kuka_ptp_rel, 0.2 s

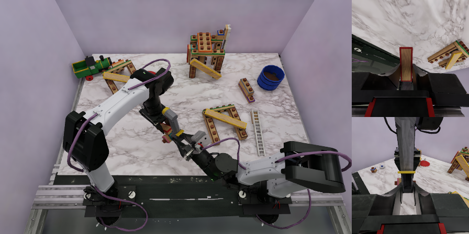R joints 77 86 20 74 34 -6, 179 36 173, 73 68 10, 68 -73 1, 28. L joints -35 101 89 -78 5 -79, 233 89 142, -6 -8 -99, 71 -71 1, 31. Camera -107 49 848, 48 -1 -88, -1 -100 0

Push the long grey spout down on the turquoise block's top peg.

R: PTP_REL {A1 -0.96, A2 -0.27, A3 0.27, A4 -3.18, A5 -1.05, A6 0.43}
R: GRIP(0.0)
L: PTP_REL {A1 -0.60, A2 -0.43, A3 0.22, A4 -0.96, A5 2.95, A6 0.24}
L: GRIP(0.0)
